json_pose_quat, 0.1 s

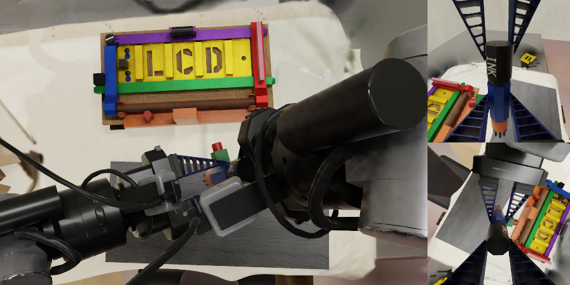R 318 -56 261, -9 31 -95, 87 49 8, 32. L 310 -28 200, 29 -91 -31, -95 -31 0, 32. Camera 304 1 749, 10 -3 -100, 0 -100 3
{"right": {"position": [0.318, -0.056, 0.261], "rotation": [0.117, -0.491, -0.856, -0.115], "gripper": 0.032}, "left": {"position": [0.310, -0.028, 0.200], "rotation": [0.345, 0.653, -0.476, 0.477], "gripper": 0.032}}

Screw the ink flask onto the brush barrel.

{"right": {"position": [0.316, -0.054, 0.259], "rotation": [0.109, -0.552, -0.821, -0.097], "gripper": 0.000}, "left": {"position": [0.309, -0.029, 0.201], "rotation": [0.346, 0.652, -0.476, 0.477], "gripper": 0.000}}
